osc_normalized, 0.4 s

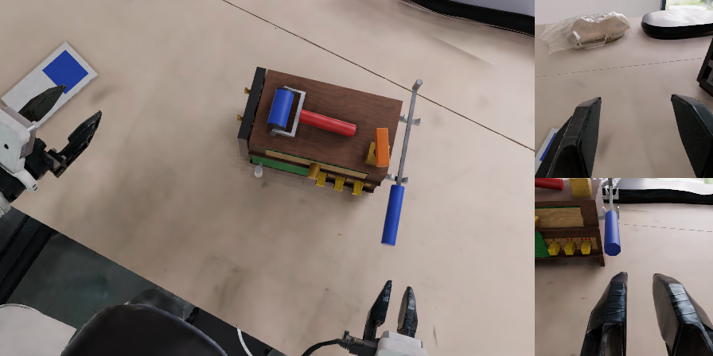R 226 -153 105, 94 23 -24, 23 -97 0, 20. L 225 277 140, 97 -10 -21, -11 -99 0, 50. Camera 146 -27 832, 17 10 -98, 50 -87 0

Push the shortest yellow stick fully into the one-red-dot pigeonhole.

[-0.001, -0.325, 0.096, -0.002, -0.017, -0.030, 0.51, 0.000, 0.000, 0.000, 0.000, 0.000, 0.000, -0.23]
